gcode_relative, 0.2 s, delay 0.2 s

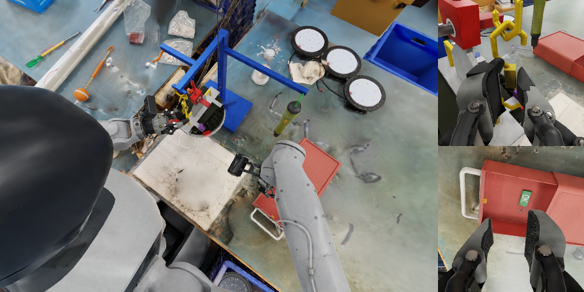R 373 -276 250, 0 -1 -100, 99 13 0, 32. L 393 74 279, 76 -65 4, -65 -76 4, 10. Camera 190 -218 992, 25 18 -95, 58 -81 0

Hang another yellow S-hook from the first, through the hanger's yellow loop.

T1 G91 G1 X0.0 Y0.0 Z0.0 A0.0 B0.0 C0.0 S32.9
T2 G91 G1 X-0.2 Y-0.2 Z1.2 A0.0 B0.0 C0.0 S0.0
